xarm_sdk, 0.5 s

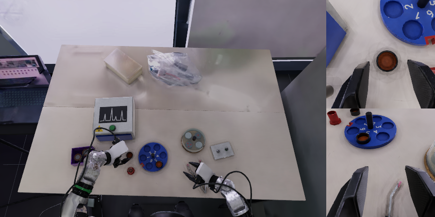R 248 -91 61, 49 76 -42, 84 -54 -2, 42. L 305 175 41, 32 -56 -76, -85 -52 2, 43. Camera 78 15 985, 43 0 -90, 2 -100 0
right.set_servo_cartesian([247.9, -91.4, 61.4, -177.9, -65.1, 55.1])
right.set_gripper_position(444)
left.set_servo_cartesian([304.7, 175.3, 41.0, 178.3, -40.2, -57.4])
left.set_gripper_position(447)

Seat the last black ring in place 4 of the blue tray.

right.set_servo_cartesian([247.8, -91.3, 61.6, -178.0, -65.2, 55.3])
right.set_gripper_position(450)
left.set_servo_cartesian([308.3, 175.9, 41.6, 179.0, -39.7, -57.3])
left.set_gripper_position(452)
